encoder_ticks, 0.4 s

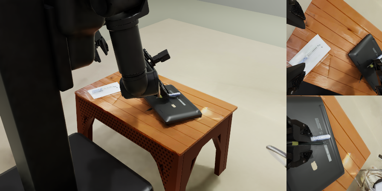R joints -11 -8 45 -90 -65 1 -85, 409 -98 57, 44 -37 -82, -67 -75 -2, 8. L joints 9 51 -8 -133 -8 62 -62, 331 257 157, 19 -36 -91, -88 -47 0, 82. Camera -545 -827 800, 62 58 -53, 68 -74 0
1926,1954,2563,1023,1307,2054,1081,8,2154,2633,1954,538,1959,2750,1348,82

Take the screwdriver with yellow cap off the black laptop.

1925,1937,2559,983,1294,2075,1044,0,2154,2633,1954,538,1959,2750,1348,82
